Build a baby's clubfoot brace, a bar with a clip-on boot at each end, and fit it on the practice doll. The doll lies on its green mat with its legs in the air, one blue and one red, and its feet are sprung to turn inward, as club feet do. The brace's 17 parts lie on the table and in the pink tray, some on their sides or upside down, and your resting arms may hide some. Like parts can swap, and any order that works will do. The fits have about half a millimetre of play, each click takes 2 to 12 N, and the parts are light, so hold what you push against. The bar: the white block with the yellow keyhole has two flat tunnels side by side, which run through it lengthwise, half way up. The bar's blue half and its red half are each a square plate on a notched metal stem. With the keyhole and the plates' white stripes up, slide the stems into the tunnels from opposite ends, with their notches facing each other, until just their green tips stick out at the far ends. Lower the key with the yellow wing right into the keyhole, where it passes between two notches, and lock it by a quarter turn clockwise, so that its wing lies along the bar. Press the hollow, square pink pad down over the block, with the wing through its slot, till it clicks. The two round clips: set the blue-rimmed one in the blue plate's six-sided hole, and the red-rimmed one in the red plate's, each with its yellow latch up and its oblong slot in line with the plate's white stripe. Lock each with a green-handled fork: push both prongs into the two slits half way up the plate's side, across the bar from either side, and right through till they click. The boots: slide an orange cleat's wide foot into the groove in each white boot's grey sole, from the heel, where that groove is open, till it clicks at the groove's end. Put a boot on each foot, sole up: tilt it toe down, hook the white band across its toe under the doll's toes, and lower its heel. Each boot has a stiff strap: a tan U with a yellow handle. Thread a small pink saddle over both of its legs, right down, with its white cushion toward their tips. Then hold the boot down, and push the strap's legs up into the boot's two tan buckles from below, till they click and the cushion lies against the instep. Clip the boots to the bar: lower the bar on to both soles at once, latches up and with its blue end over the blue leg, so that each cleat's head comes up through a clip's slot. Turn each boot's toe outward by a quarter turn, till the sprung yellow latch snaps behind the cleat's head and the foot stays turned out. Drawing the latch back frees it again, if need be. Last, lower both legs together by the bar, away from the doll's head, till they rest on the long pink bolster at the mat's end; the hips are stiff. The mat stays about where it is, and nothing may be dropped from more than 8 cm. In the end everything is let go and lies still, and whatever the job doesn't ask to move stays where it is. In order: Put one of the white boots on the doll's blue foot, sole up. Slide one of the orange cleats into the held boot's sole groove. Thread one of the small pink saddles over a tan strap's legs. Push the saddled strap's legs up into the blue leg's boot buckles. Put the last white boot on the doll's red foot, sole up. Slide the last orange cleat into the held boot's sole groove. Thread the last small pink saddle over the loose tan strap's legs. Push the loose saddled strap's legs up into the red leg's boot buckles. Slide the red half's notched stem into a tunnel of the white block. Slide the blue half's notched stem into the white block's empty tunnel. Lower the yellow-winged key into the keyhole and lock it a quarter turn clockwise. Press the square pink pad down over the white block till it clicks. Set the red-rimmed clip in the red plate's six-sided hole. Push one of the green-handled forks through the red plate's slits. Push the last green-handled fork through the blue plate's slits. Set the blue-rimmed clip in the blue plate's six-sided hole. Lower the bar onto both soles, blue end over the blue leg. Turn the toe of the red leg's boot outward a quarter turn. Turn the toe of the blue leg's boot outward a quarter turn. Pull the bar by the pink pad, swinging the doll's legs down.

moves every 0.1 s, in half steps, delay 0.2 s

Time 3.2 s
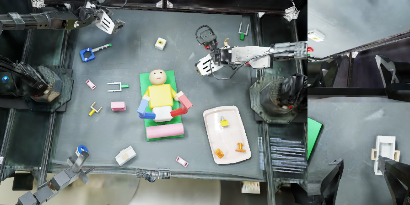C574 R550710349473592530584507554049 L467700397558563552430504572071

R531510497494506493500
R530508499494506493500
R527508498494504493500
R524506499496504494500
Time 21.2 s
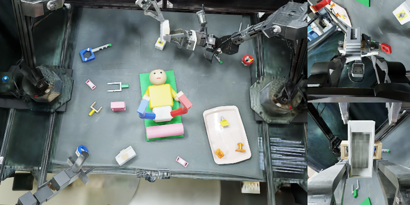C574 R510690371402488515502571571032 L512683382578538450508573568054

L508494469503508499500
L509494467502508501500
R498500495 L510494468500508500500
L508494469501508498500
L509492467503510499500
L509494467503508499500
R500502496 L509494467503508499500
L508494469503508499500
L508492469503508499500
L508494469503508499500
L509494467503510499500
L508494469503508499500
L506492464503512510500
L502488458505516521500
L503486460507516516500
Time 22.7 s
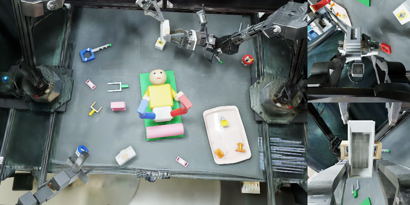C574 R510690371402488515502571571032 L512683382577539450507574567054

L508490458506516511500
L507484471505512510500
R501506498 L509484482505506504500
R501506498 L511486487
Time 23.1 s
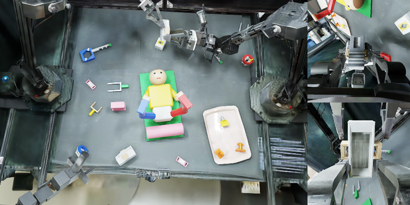C574 R510689371402487515501571571032 L513685376568549445502573568054

R500504500 L514486486
L514484486
R499504497 L513482484501504496500
R500504496 L510482485
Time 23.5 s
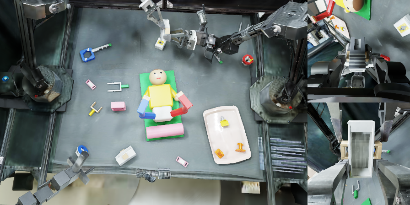C574 R510689372402487515501571571032 L513686376566551445501573569054

L511482483500504496500
R499502497 L511482483500504496500
R500502496 L514482482500504496500
R499502497 L514482482500504496500
R499502497 L511482483501504496500
L511482483501504496500
L512482481502504494500
R498502495 L511484483500504496500
R498502495 L511482483500504496500
L512482481500504496500
R499502497 L512482481500504494500
L516472487501504492500
L519466490501502492500
L519466490501502492500
R498502495 L515468489501502492500
R498500495 L510472491501502492500
L507472494501502492500
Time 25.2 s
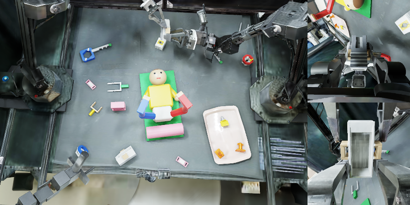C574 R510690372402487515502571571032 L514685376567551446501572569054

R500502496 L505476493500502494500
L505474493502502494500
L504476495502502494500
L505476493502502494500
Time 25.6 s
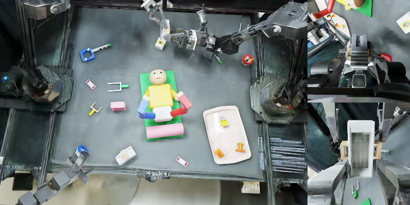C574 R510689372402487515502571571032 L515685376567550446501573569054

L505474493502502494500
L505474493502502494500
L503476493500502494500
L505474493502502494500
L505476493502502494500
L505476493502502494500
L500472496502502494500
L496472500500502494500
L492470503500502494500
L491468507502500494500
L489468511502500494500
L493468508502500494500
L497468503503502493500
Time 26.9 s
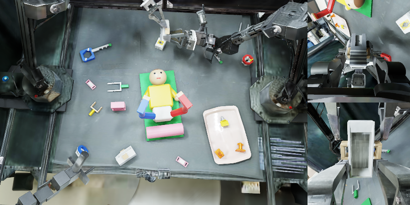C574 R510690371402487515502571571032 L514685377567550446501573568054

L498468499503500493500
L500468500503502493500
L500468500503502493500
L500468500503500493500
L500466500503500493500
L500468500503500493500
L501468498503502493500
L500468500503502493500
L500468500503502493500
L500466500503502493500
L500468500503500493500
L500470500503500493460
L500468500503500493460
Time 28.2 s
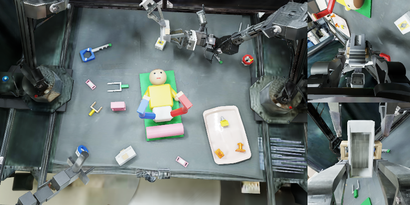C574 R510690371402488515502571571032 L513685377567550445501573568054

L500466500503500493460
L498470499505502493470
L499472502505502493470
L500472500504502495470
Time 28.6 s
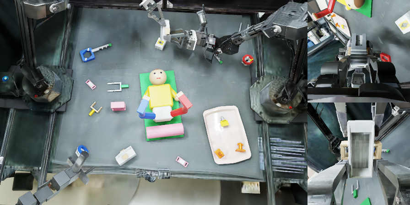C574 R510690372402488515502571570032 L514684377568550445501573568031

L499470502505500493490
L499472502502500494490
L497472501504502495490
L500470500505500493490
L499470502505500493490
L498472499502502494490
L497472501503502493490
L499472502505500493490
L499470502505500493490
L499470502503500493490
L500470500505500493490
L498470499503502493490
L499470502503500493490
R500500500500500500526 L499472502504500495490
R500500500500500500526 L497474503504500495490
R500502500500500500522 L497474503504500495490
L497474501502500494490
L497472501502500494490
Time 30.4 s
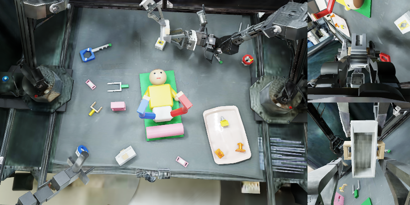C574 R510689371402487515501571571054 L513685377567550446501573569031

R499504502 L499472504502500494490
R529510498 L497472501502500494490
R555510496 L499474502502500494490
R557502490486498497500 L497474501502500494490
R546488492475496497500 L497474503
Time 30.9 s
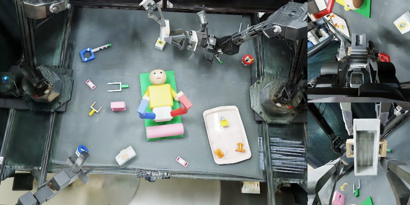C574 R512690370402487514500571571056 L513685377567550446501573569031

R520484488467494496500 L472462511502494494490
R501484487465492495500 L449448521502488494490
R495488492472496495500 L443440525503486493490
R491488490472496494500 L437436523503484493490
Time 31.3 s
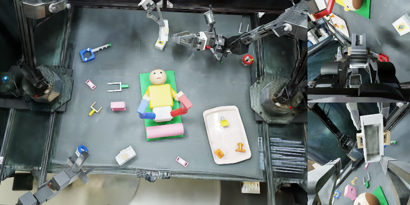C574 R518687368401489511498580560056 L511685378568551447499573568031

R485482488468494494500 L431438516503484493490
R487482490472496494500 L438442510503486493490
R482478486472496494500 L436444509505486493490
R475472482469496492500 L429446505504484495490
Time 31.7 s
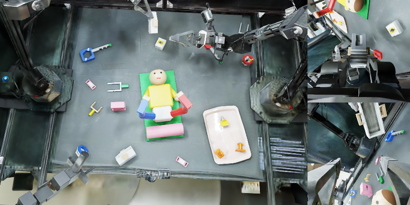C574 R516684366401494509498590543056 L500679383573551454492573568031

R478478485477496493500 L444452502504488495490
R471476469480496490500 L468464498502494494490
R465472456475496486500 L490476494
R467472453479496488500 L497480492
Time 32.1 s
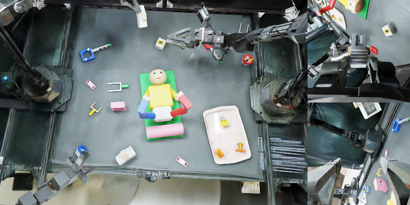C574 R513679362400500507501596527056 L490674385577551461486572568031

R468478445489496485500 L498478493
R469482443496498483500 L499476491
R467482431497496481500 L499478491
R476486452496498488500 L499478491502502494490
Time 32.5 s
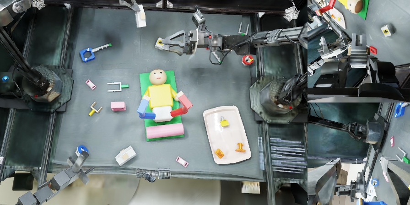C574 R507675352400509503509598517056 L489674385577551462486572568031

R482488452501498487500 L499476491
R487490446503498486500 L500476494502502494490
R483488429504494484500 L500476494
R485492445504496489500 L498476493502502494490
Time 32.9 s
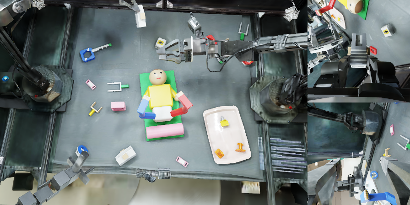C574 R504673342402518501518597516056 L489674385577551462486572568031

R492490450502496488500 L500476494502502494490
R498490444503496486500 L500476494502500494490
R499486426504494484500 L500476494502500494490
R496492445504496491500 L500476494502502494490
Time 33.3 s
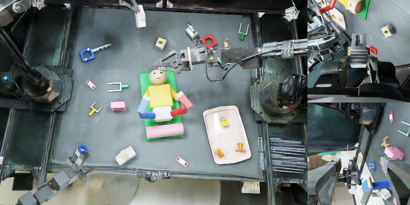C574 R503672330403526497525595519056 L489674385577551461486572568031

R502490445504496489500 L500476494502502494490
R509488443503496486500 L500476494502502494490
R513484428504492484500 L500476494
R508490445502494490500 L500476494502500494490
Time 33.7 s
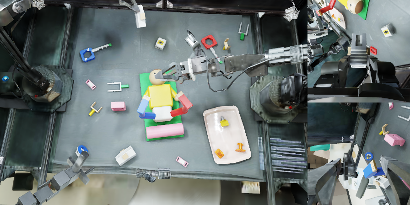C574 R504670319406533495531592522056 L489674385577551461486572568031

R513492449504494489500 L500476494
R519490445505494487500 L500476494502502494490
R527488431504492484500 L498476493502502494490
R518492449502494488500 L500476494
